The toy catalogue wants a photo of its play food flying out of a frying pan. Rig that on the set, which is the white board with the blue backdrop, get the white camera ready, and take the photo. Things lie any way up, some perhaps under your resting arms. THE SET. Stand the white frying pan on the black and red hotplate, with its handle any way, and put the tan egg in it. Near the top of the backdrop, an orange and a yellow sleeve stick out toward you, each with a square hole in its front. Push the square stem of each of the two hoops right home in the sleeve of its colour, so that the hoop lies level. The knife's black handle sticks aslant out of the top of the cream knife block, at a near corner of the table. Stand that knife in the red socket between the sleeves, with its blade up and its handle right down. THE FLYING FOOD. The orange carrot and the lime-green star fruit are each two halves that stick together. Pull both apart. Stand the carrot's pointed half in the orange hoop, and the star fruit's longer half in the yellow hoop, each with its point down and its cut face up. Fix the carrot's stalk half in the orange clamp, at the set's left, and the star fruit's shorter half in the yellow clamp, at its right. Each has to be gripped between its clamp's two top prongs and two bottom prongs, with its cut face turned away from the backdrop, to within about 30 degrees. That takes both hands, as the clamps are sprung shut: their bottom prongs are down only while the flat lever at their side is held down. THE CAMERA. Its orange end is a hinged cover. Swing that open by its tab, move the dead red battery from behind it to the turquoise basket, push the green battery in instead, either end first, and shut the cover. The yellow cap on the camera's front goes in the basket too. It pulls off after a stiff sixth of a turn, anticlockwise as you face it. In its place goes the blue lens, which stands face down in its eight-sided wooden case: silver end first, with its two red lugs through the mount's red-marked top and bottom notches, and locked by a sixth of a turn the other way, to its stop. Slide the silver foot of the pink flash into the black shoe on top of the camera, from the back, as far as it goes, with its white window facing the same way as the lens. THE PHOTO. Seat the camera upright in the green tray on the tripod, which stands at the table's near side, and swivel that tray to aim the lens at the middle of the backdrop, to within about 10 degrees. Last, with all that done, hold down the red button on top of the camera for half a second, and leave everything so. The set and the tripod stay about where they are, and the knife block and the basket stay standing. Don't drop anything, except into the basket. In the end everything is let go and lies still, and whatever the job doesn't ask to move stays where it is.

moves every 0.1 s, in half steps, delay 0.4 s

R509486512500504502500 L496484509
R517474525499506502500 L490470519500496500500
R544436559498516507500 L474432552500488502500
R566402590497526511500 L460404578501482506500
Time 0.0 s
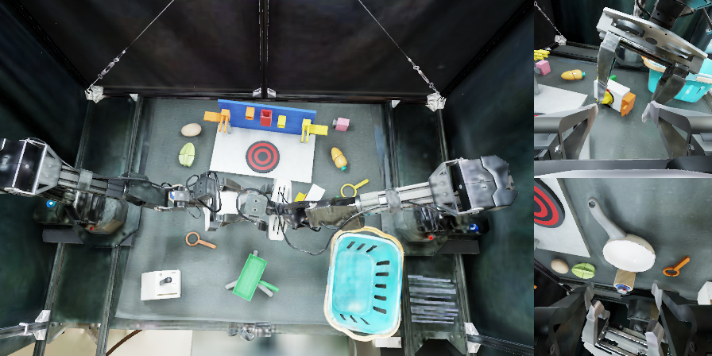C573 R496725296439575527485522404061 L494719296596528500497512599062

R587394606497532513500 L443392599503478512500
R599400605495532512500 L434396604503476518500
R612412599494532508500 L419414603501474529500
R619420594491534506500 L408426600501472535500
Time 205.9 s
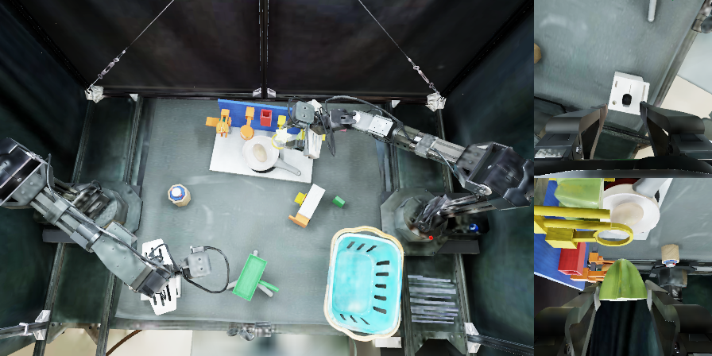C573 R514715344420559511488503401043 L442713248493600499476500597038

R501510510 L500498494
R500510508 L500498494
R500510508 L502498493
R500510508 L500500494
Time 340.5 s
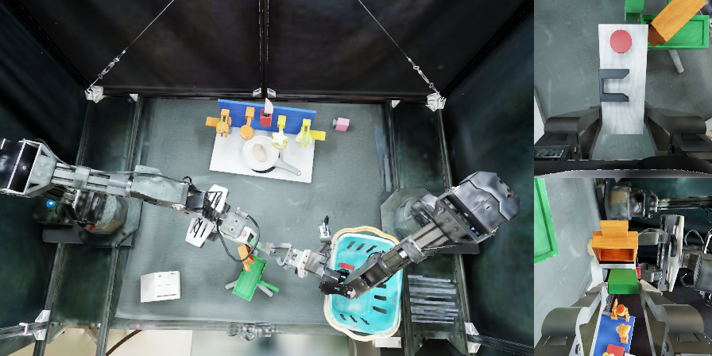C573 R501711267414523545479403509031 L475724281528595485544501590040

R505498495
R505498495
R507498494
R505496495
R503498495
R505498495
R503498495
R505498495
R503500497
R505500495
R505500495
R503500495
R503498495
R503498497
R501500496
R498500499
R496502501
R492500502
R492502502
R491502506
R489502505
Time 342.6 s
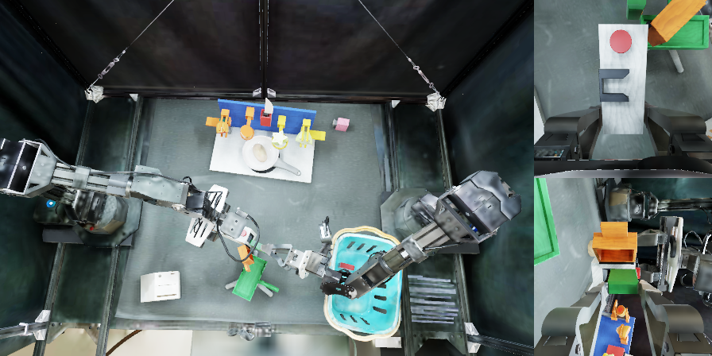C573 R502711267414523544478403509031 L475724281528595485543501590040

R489504505
R487504505
R486502503
R486502503
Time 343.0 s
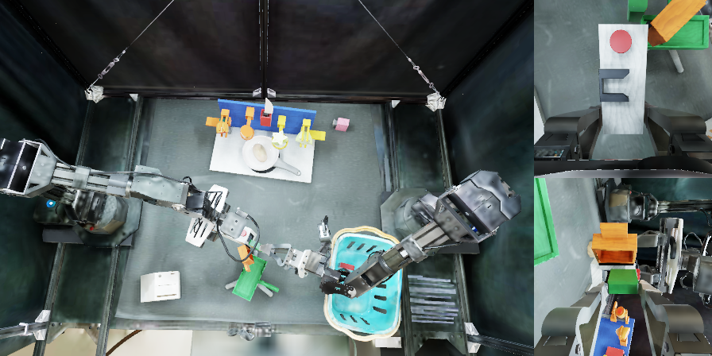C573 R501711267413523544478403509031 L475724281528595485543501590040

R488504503
R487504505
R488504503
R487504505
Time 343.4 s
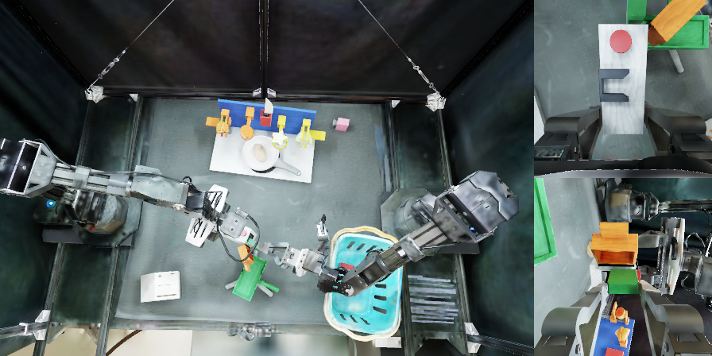C573 R500712268413523544478403508031 L475724281528595485543501590040

R487502507
R489502507
R489500507
R490502509500502502490
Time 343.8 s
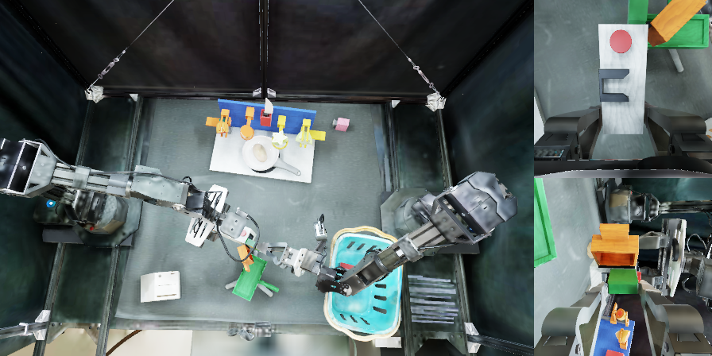C573 R499712268413523544478403508031 L475724281528595485544501590040

R490502511 L504498501
R493504512
R493502512 L504498499
R493502514500504502490 L504500499
R495502514 L504500501
R496502517 L504500499
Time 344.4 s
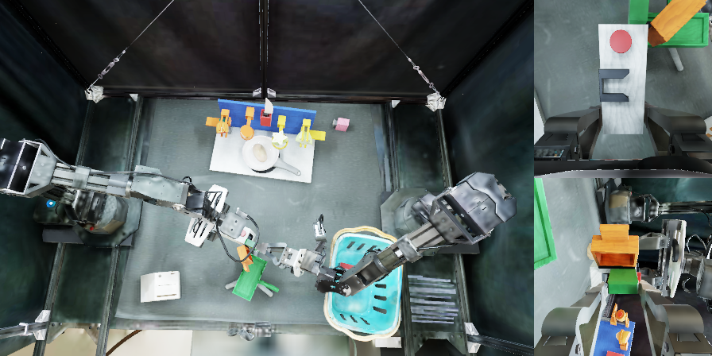C573 R499712268413523543478403509031 L475724281527595485544501590040

R498504517 L504500499
R498506517 L504500499
R496504517 L504500499
R496506517 L504500499
